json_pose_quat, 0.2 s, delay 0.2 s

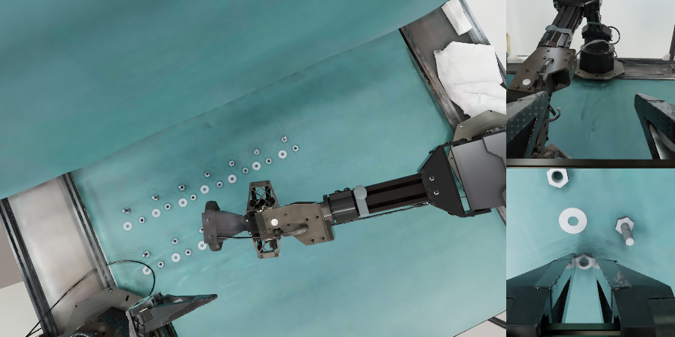R 98 66 21, 1 0 -100, 95 -31 1, 11. L 8 183 307, 3 -100 3, -100 -3 1, 62. Camera 136 75 760, 10 -5 -99, -42 -91 0
{"right": {"position": [0.098, 0.066, 0.021], "rotation": [0.002, 0.809, 0.587, 0.006], "gripper": 0.011}, "left": {"position": [0.008, 0.183, 0.307], "rotation": [0.502, 0.500, -0.483, 0.514], "gripper": 0.062}}

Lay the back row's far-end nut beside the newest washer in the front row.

{"right": {"position": [0.098, 0.063, 0.016], "rotation": [0.008, 0.810, 0.586, 0.001], "gripper": 0.021}, "left": {"rotation": [0.502, 0.500, -0.483, 0.515]}}
